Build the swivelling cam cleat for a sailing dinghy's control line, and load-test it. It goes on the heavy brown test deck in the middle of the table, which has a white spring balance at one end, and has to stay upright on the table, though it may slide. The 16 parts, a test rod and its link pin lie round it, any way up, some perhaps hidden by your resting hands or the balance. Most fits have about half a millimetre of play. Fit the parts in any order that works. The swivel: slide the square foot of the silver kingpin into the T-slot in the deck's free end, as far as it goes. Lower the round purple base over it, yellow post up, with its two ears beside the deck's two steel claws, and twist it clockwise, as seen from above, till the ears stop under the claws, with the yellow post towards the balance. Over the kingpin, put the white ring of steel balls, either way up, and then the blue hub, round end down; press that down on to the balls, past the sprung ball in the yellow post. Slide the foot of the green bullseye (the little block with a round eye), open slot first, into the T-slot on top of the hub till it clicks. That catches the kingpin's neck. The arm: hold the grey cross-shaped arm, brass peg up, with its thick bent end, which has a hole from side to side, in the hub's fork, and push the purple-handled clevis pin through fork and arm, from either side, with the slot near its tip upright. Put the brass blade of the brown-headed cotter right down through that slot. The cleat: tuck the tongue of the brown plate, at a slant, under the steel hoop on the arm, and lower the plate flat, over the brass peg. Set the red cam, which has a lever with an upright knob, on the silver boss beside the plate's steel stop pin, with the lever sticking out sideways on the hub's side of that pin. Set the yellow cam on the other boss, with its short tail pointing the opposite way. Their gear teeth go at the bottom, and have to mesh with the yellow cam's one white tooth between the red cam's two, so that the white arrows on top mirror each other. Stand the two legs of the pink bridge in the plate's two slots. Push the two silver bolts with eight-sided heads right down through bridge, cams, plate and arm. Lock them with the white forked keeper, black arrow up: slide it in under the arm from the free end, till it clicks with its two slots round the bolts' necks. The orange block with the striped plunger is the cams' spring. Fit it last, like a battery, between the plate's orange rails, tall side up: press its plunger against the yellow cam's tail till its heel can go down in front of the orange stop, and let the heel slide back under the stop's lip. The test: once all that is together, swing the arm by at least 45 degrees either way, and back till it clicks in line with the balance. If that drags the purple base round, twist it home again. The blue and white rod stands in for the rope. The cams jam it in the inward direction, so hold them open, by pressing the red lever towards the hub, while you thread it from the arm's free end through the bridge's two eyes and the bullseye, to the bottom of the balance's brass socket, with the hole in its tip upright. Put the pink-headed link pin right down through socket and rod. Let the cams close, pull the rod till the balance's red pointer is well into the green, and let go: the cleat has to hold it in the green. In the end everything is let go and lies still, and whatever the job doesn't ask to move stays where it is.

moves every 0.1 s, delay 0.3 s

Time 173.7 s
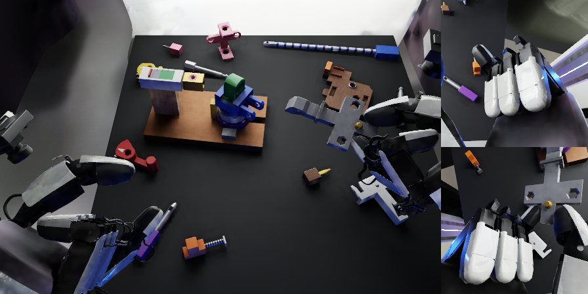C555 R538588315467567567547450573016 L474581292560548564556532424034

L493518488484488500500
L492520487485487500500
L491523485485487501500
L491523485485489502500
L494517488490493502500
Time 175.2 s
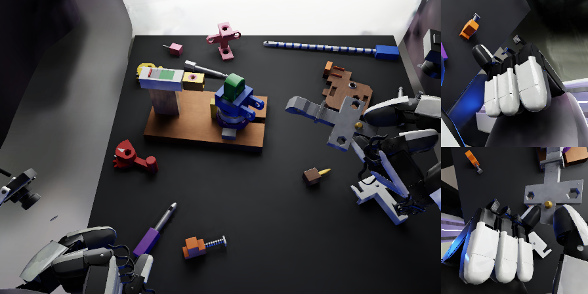C555 R538588315467567567547450573016 L468600284534577554584501446034

L499503499
hold
hold
hold
hold
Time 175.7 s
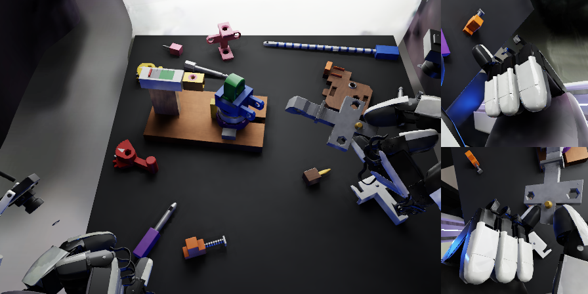C555 R538588315467567567547450573016 L467602284532579552585500448034

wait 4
L503506506
L506512510
L508513512
L507509508
L506507506
L505507505
L505507506
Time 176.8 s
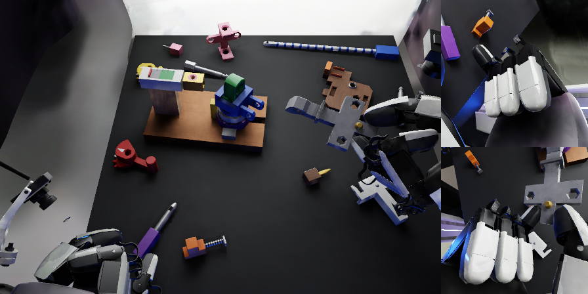C555 R538588315467567567547450573016 L468607287531580552586500448034

L504504504
L503504504
L503504504
L503504503
L503503501501500499487
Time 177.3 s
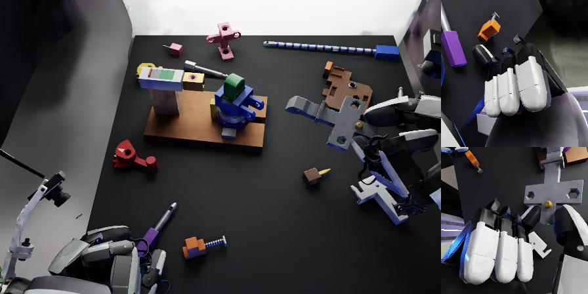C555 R538588315467567567547450573016 L470610289531580552586500448034

L501502500501500499487
L501503500500500500490
L501502500
L501501500500501500480
L501501500500501500480
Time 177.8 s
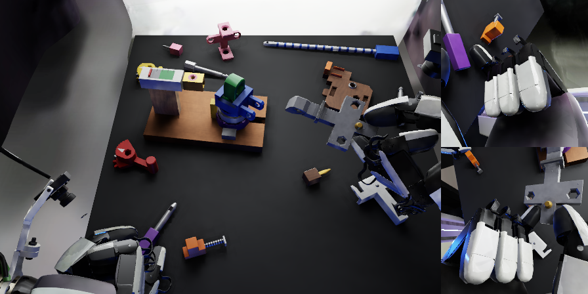C555 R538588315467567567547450573016 L470611290532579552586500448022

L501501500500500500489
L500501500500500500492
L501500500500500500492
L501500500500500500492
hold
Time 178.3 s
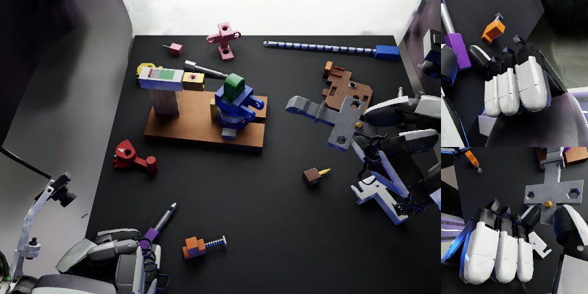C555 R538588315467567567547450573016 L470611290532579552585500448012

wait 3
L501495499
L501490499
L500479500
L500468501
L500474502
L499485503
L499494502
L500496501
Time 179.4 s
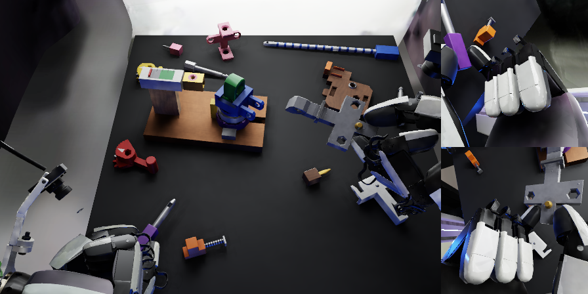C555 R538588315467567567547450573016 L470606289530580552586501448012

L501497500
L501497500
L500497500
L500498500
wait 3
R496504501494503500490 L506496508
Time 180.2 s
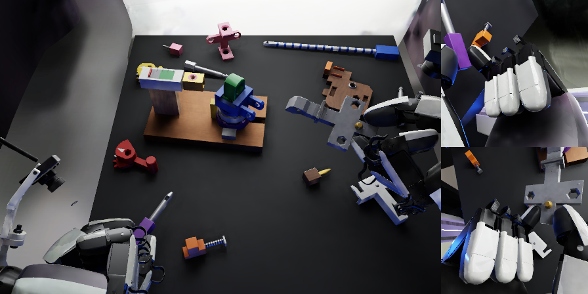C555 R538588315467567567547450573016 L470603290531580552586501449012

R492508501488506500490 L511492516500502500492
R487509502487505500490 L518489526
R484509502487504501490 L523490531502502500492
R486508502490503501490 L521493528
R486508501490503501490 L522494528502501499492
R487509501490503501490 L523496526501502499492
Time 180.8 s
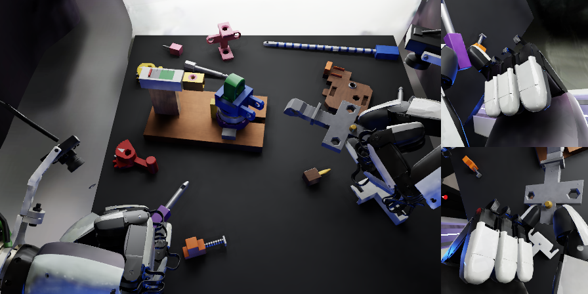C555 R537591316474576559553460575016 L476601295533581549584499446012

R487508501491503502490 L523496527
R491505500494502501490 L515498517
R492505500494502501490 L513500513501501500492
R494505500493502500490 L512501513
R494505501493503500490 L513499515500501499492
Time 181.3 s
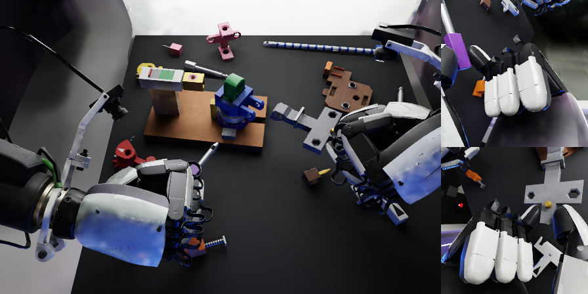C555 R532594317477585547559474576016 L486598307534579550583499445012

R493505500494502501490 L511499513
R494503500495501501490 L509500509
R496502500497500500490 L508501507
R498501499 L507502506500501500492
R498501499 L506502507
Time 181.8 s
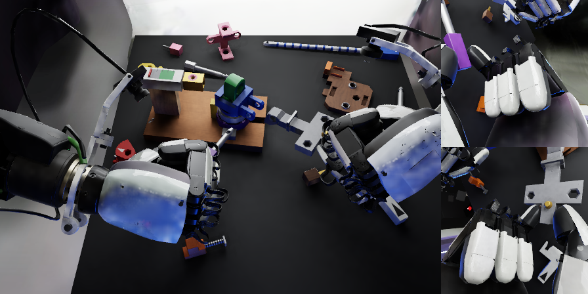C555 R530596318478589540563482576016 L490597312535580549582499443012

L506502507
L506502506
L505502503
L503501502
hold
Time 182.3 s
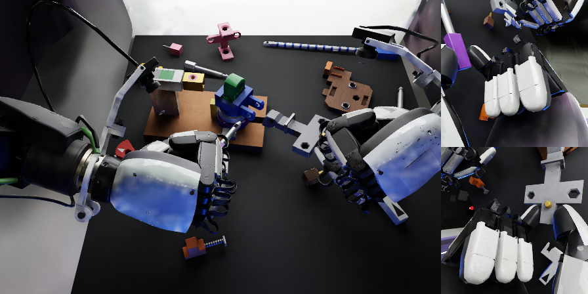C555 R530597317478590539563483576016 L492598315535580549582499443012

hold
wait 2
R498500502
R495501505
R493501506
R492500506
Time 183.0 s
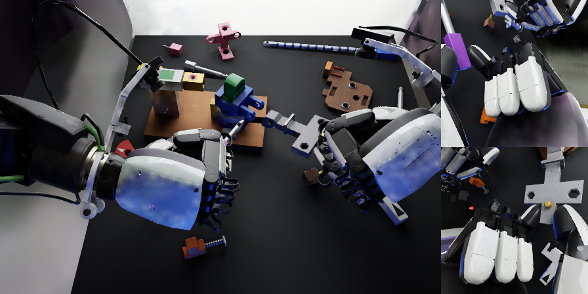C555 R530597317478590538563483576015 L493598315535580549582499442012

R491499505
R491499505
R491499505
R490499505
R493499503
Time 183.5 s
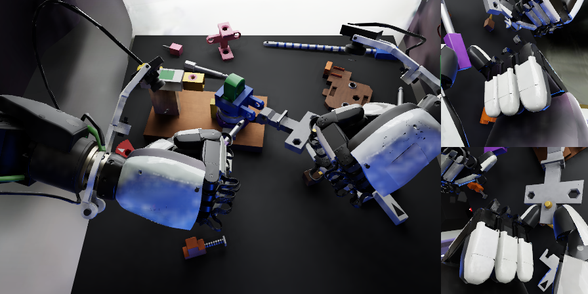C555 R527598320479590538562483576015 L493598316535580549582499442012

R494499503
R494499504
R494499504
R496499503
R498499502
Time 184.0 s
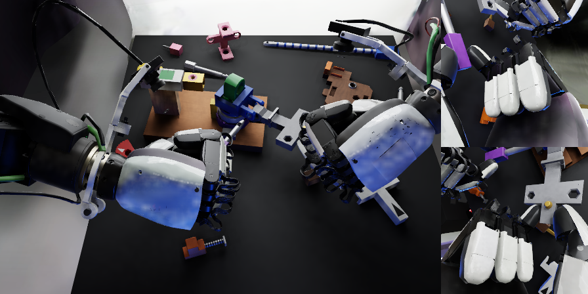C555 R525598321478590538562483576015 L493598316535580549582499442012

hold
hold
R500499501500499501490
R500499502
hold
hold
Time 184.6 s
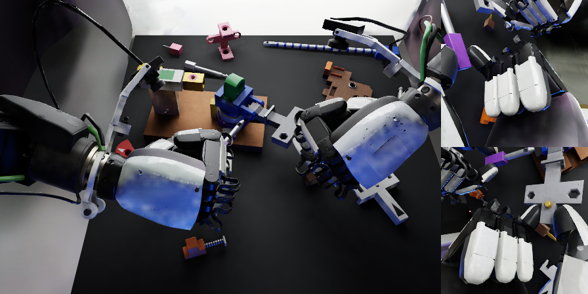C555 R524597322478590538562483576015 L493598316535580549582499442012

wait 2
L502500502
L503499504499500499492
L504499505
L505500505
L505500505
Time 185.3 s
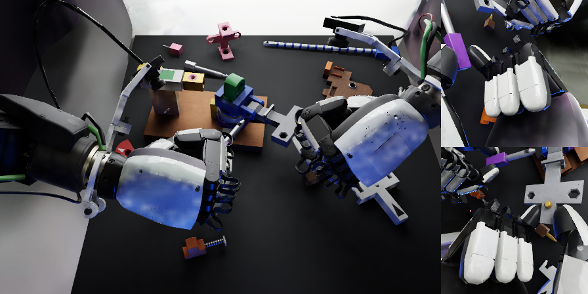C555 R523597322477590538562483577015 L493598316535580549582499443012

L505500504
L504500504
L503500504
L504499503504500506492
L505499502509500513492
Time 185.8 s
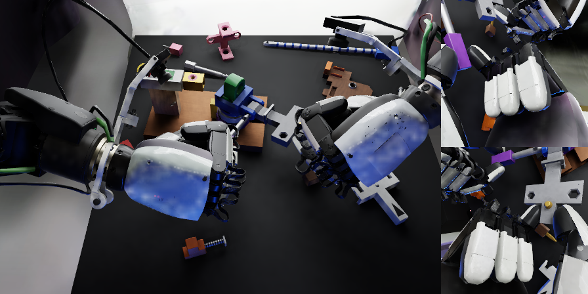C555 R523597322477590538562483577015 L495598318536580548582498443012

L504498504512499516492
L503498504513499517492
L501498503503499503492
L500499503494500490492
L500500502489501484492
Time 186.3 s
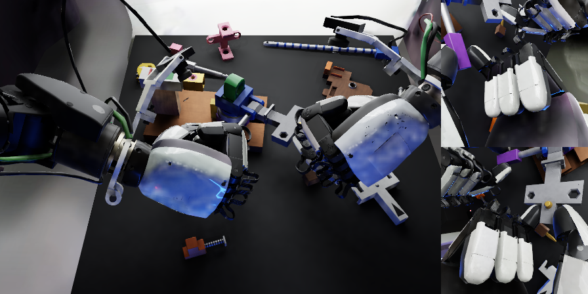C555 R524597322477590538562483577015 L497599320522579557580518443012

L502501503488500483492
L502502504488500483492
L503502504488500483492
L504501504493500489492
L505501504498500495492
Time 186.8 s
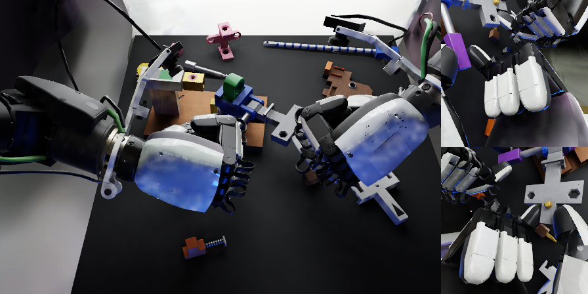C555 R523597322477590538562484577015 L497598321535581548582499443012

L504500503504500506492
L504499501509500513492
L502498502507499510492
L500498501503499503492
hold
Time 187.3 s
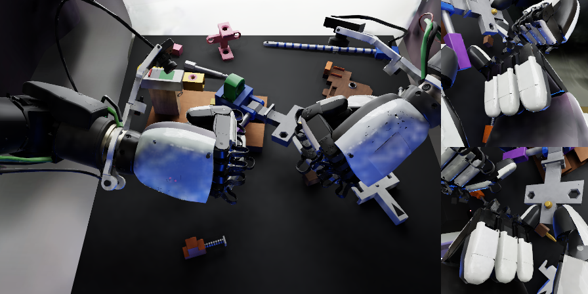C555 R524597322477590538562483577015 L498599323541580544581491442012

hold
hold
L501499500503499508492
L502498501506498516492
L503497502510499518492
L502497503512499517492
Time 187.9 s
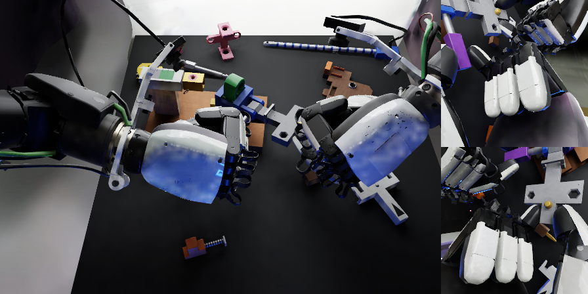C555 R524597322477590538562483577015 L499599323534580548582499443012

L500499504503499503492
L500499504494499490492
L500501502489500484492
L501502502488500483492
L501502503488500483492
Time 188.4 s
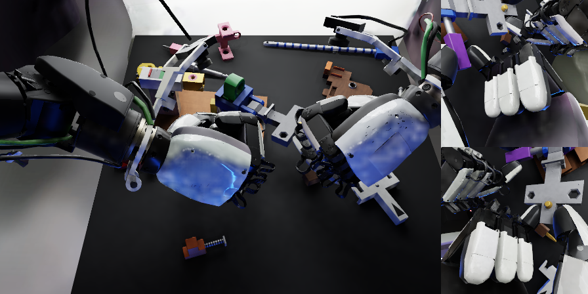C555 R523597322477590538562484577015 L499598324521581555582516444012

L502502503488500483492
L503501503497500496492
L505501502506500509492
L504499503511499516492
L502498501512500517492
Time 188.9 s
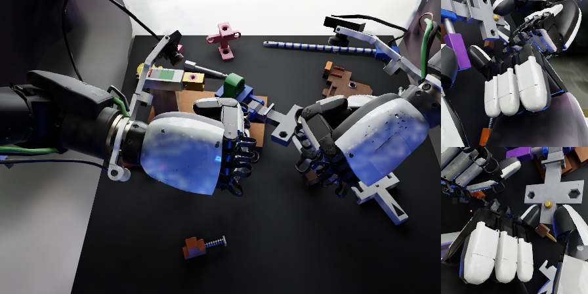C555 R523597322477590538562484577015 L499598324540582541582488444012

L502498501512500517492
L502498501512500517492
L501498502504500503492
L500499503495500489492
L500501500488500483492
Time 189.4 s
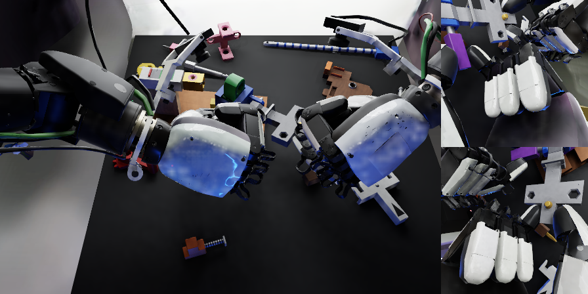C555 R524597322477590538561484577015 L501598326517581557580522445012

L500502500487500483492
L500502500492500490492
L501502500497501497492
hold
hold
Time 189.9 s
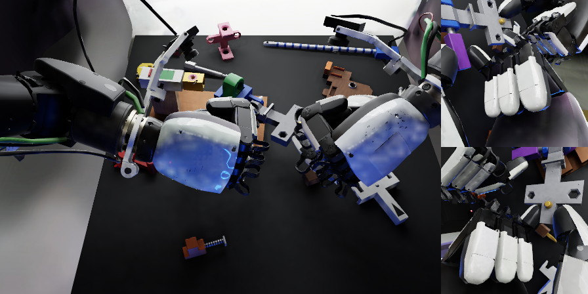C555 R523597322477590538561484577015 L500598326533582547583498444012

hold
hold
R500499501500499500518 L501500499
R500500501500499500518 L502499499499499500492
R500500501500500500514 L502499499
R499500500500500500508
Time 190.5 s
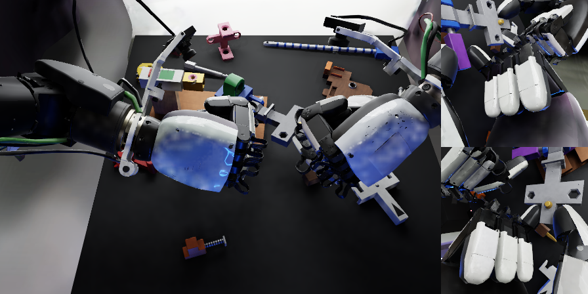C555 R523597322477590537561484577015 L501598326533582546583498444012

R499500499500500500506 L500500503
R500500499500500500505 L501500505
R500500500500500500505 L502500507
R500500500500500500505 L505499506
R500500500500500500505 L505500505
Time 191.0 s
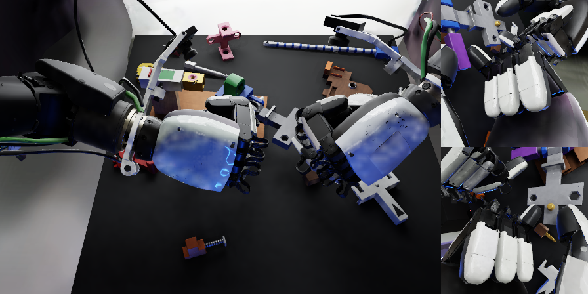C555 R524597323477590538561483577021 L501598326533583546583498444012

R500500500500500500505 L504500504
R500500500500500500505 L503499503
R500500500500500500505 L502499502
L501499501
hold
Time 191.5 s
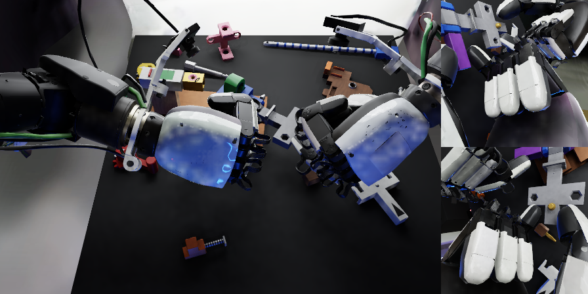C555 R524597322477590538561483577022 L501598327533583545583498444012

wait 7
R503498498
R506496497
R509492493
R513488491
R517484488
R520481485
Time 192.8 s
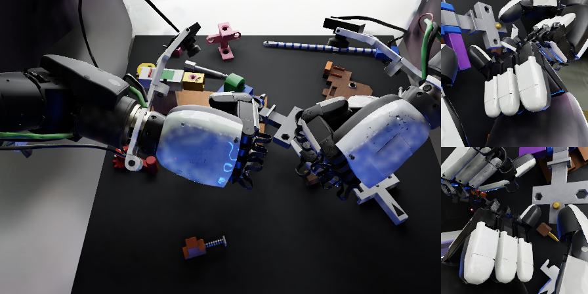C555 R524597321476590537561484578022 L502598328533583545583498444012

R516487491
R511494497
R505499501
R502499501
hold
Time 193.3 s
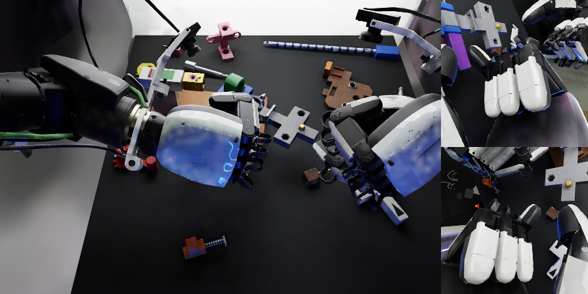C555 R530590316476590537561484578023 L502598328533583545583498444012

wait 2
L503501500500494500492
L506501499500487500492
L505502500500483501492
L504502499500484501492
L504501498500485500492
L504501499499485500492
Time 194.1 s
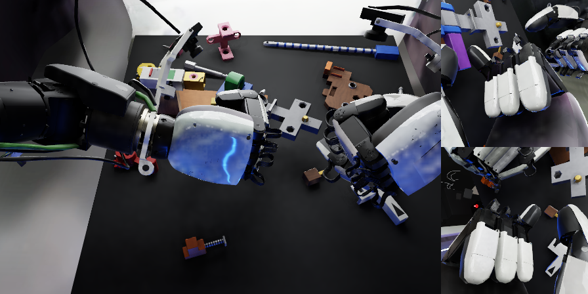C555 R530590316476590537561484578023 L503598329528582549589498454012

L505502499499485501492
L506502499499485501492
L504502496499492500492
L503502494
L501501496
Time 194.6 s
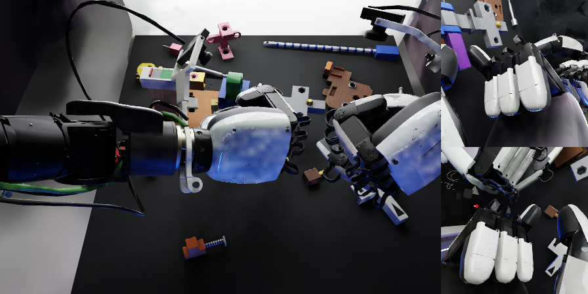C555 R530590316476590537561484578023 L507598330513582556598498481012

L499502497
L499502497
L499502497
L499501498
hold
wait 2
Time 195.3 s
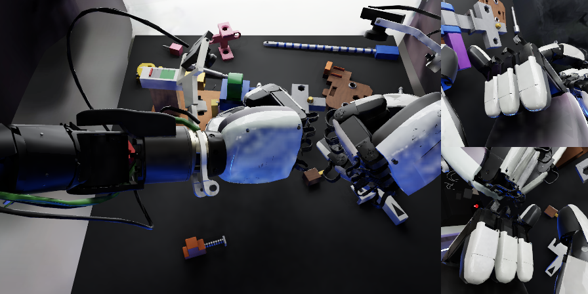C555 R530590316476590537561484578023 L507598330510582556599498486012

hold
hold
R510501490
R518501482
R518501484
R518501486
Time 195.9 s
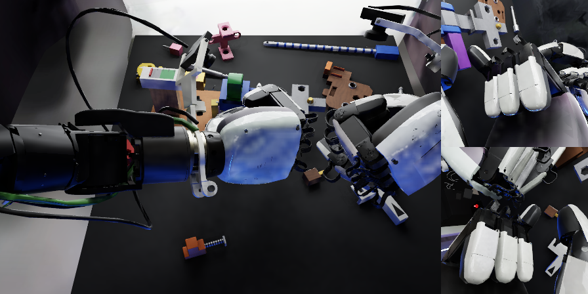C555 R530590316476589538561483577023 L507598330510582556599497485012

R515500487
R515501487
R513500490
R511500492
R509500493
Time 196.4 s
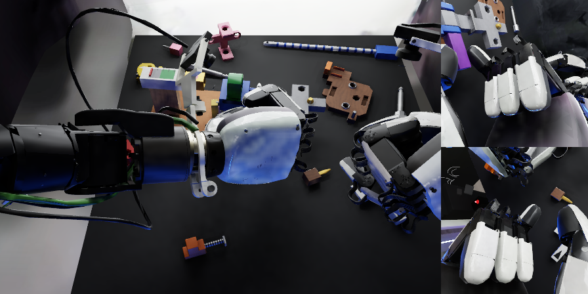C555 R537590308476590537560484578023 L507598330510582556599497485012

R508501494
R507501494
R507500494
R506500494
R504500497
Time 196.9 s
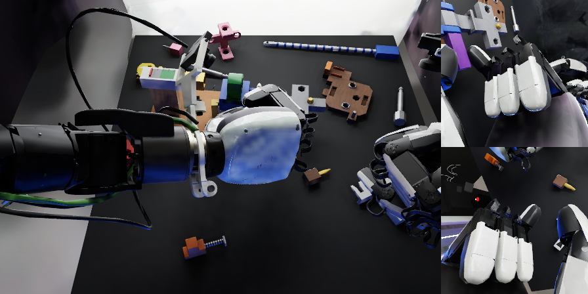C555 R540590305476590538561484578023 L507598330510582556599497485012

R502500498
R501500500
R500501500
hold
L500500500500500500516
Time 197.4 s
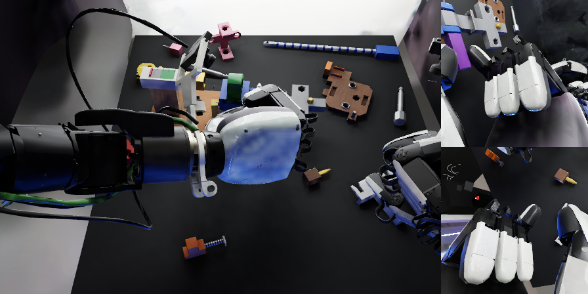C555 R542590303476590537561484578023 L507598330510582556599497485012

L500500500500500500516
L500498497500500500512
L499497494500499501507
L498495490500499501506
L497495489499499500505
L497495490499500500505
L496497492500500501505
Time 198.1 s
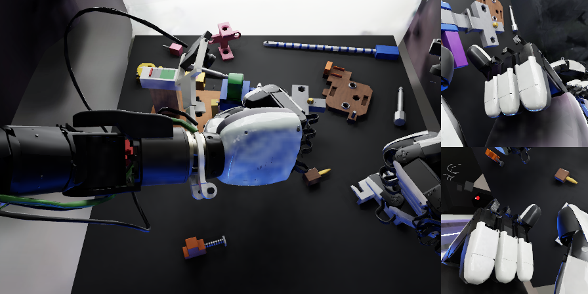C555 R542590303476590537561484578023 L507597328510582556599498485017

L497497493500499501505
L497498493
L498497492
L497498494
L498499496
